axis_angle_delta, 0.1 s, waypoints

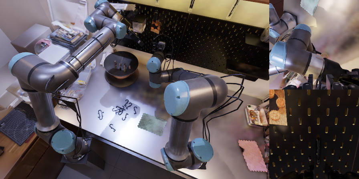R 657 -187 324, 89 -30 -34, -32 -95 0, 22. L 534 -24 455, -32 -76 -57, 84 5 -54, 27. Camera -192 -24 1038, 56 3 -83, 6 -100 0

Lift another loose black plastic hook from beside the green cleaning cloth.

right position: -1.5 0.5 1.0; rotation: -0.09 -0.96 -0.26 1.0; gripper: 2.3
left position: 0.0 0.0 0.0; rotation: 0.56 0.31 0.77 0.5; gripper: 2.6
